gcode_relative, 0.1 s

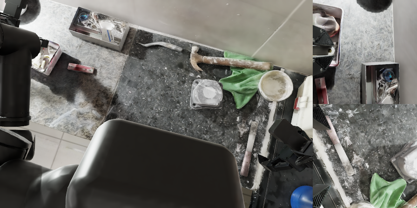R 270 -321 128, 18 21 -96, 92 -38 9, 98. L 370 513 104, 33 -1 -94, -3 -100 0, 18. Camera 107 1 977, 20 7 -98, 32 -95 0

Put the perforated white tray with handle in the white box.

T1 G91 G1 X0.0 Y0.0 Z0.0 A0.0 B0.0 C0.0 S99.6
T2 G91 G1 X0.2 Y0.5 Z-4.3 A0.0 B0.0 C0.0 S0.0
